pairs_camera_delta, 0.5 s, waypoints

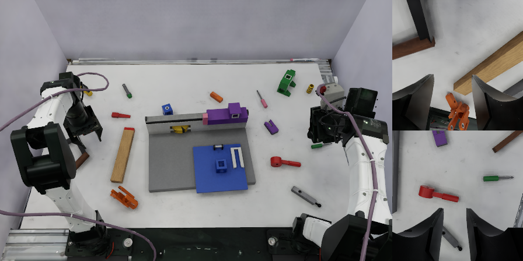R 358 6 876, -13 -14 98, 98 -17 11, 30. L -357 34 989, -6 47 88, 85 -44 29, 50. Camera 954, 0 -52 -86

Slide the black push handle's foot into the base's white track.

R: position x=+0 y=+0 z=+0 rotation rx=-0.1 ry=+0.0 rz=+0.0 grip=+1 | L: position x=-62 y=-3 z=+15 rotation rx=-0.4 ry=+2.4 rz=-4.4 grip=-1
